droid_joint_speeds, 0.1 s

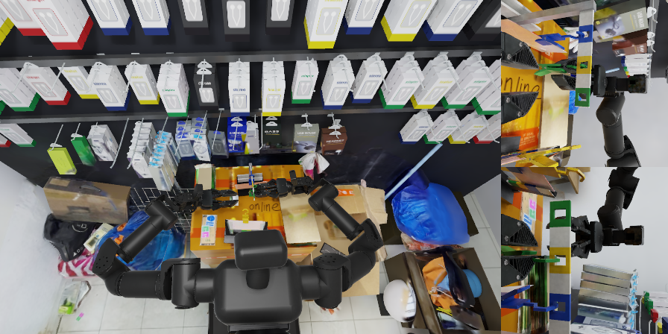R joints -36 -49 46 -101 -51 3 57, 418 2 145, -9 99 -11, 100 9 0, 12. L joints -16 73 -30 -124 56 8 -40, 379 87 148, 17 -95 -26, -98 -18 0, 30. Camera -81 25 1275, 48 -1 -88, -1 -100 0

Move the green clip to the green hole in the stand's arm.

[-0.24, -0.21, 0.00, -0.28, 0.07, 0.40, -0.07, 1.00, 0.00, 0.00, 0.00, 0.00, 0.00, 0.00, 0.00, 0.71]
